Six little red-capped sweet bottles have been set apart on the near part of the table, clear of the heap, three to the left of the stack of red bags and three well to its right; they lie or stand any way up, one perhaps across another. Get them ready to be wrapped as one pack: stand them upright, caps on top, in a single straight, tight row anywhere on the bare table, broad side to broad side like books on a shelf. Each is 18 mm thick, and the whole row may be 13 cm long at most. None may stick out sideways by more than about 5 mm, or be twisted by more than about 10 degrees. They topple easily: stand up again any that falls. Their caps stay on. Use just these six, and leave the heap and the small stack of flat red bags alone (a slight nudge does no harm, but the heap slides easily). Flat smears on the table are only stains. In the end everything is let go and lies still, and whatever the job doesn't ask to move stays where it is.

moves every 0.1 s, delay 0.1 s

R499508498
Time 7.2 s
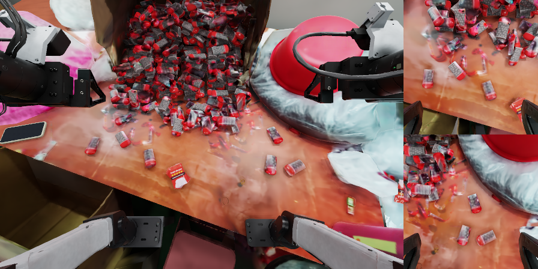C563 R568565309497588547600503501098 L434566305499590543600502500098

R499516497500501500500
R495533486500504499491
R492544475502507498491
R488553463503512497484
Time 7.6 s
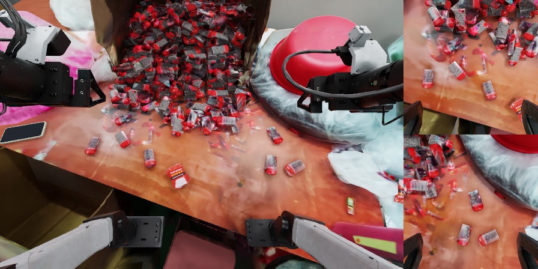C563 R567575307497589545600503500092 L434566305499590543600502500098

R488556459504515496488
R489558458506518497484
R491559459508520498489
R493560460509521499495
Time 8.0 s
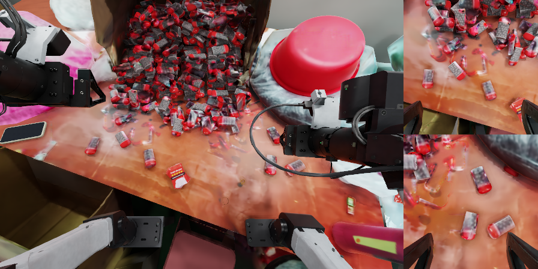C563 R561597293504588547600499492071 L434566305499590543600502500098

R495560462511521499500
R500555474511520500500
R505549487512519501500
R509533499510517501500
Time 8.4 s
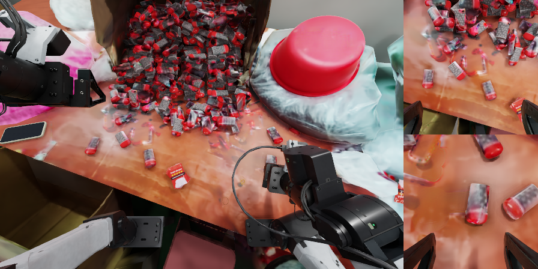C563 R556619280510584553598499482069 L434566305499590543600502500098

R509521504508513501500
R507507506506509501500
R505501504504505500500
R503497504504504500500
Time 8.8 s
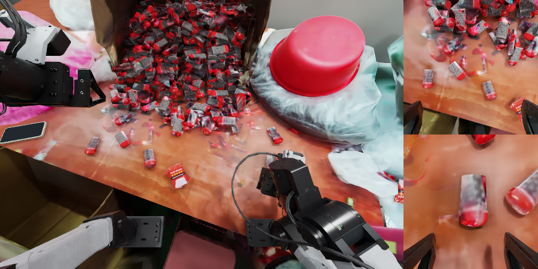C563 R558628280515582555596501473069 L434566305499590543600502500098

R503496504504503500500
R503496504504503500500
R502496504504503500500
R502497503503502500500
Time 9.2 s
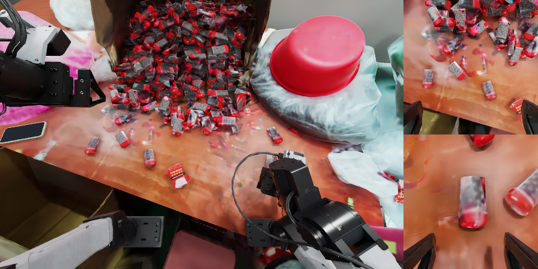C563 R558627280516581557596501472069 L434566305499590543600502500098

R502498501
hold
hold
hold
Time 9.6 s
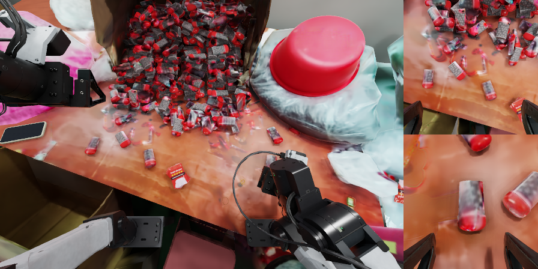C563 R559626281517580558595502470069 L434566305499590543600502500098

hold
R501504503
R503509507
R505518511
R505526512495497499500
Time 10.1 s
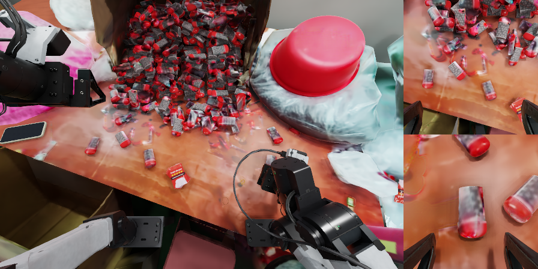C563 R560627284518577561594504467069 L434566305499590543600502500098

R502528508493495499500
R500526504493494499500
R498519501495494500500
R498514500496495500500
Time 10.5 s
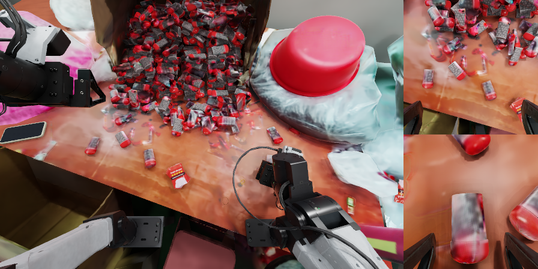C563 R562635287519579559594503466069 L434566305499590543600502500098

R497508499497495500500
R497505499498496500500
R497503499498497501500
R497502500499497501500
